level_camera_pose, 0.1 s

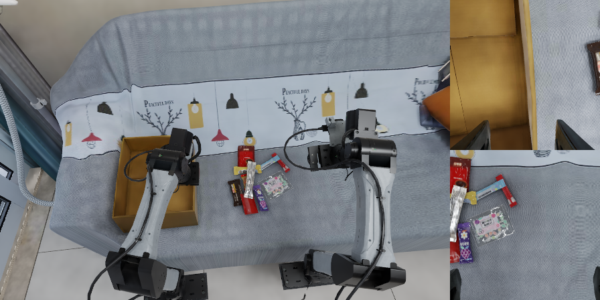R 280 681 394, -6 88 47, 99 1 12, 98. L -146 773 376, 0 96 30, 100 0 1, 49. Camera 985, -2 85 53, 100 3 0
R570670348494588547599501512098 L463693344500596530600500501049

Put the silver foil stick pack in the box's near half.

L471699348498597523600502501048
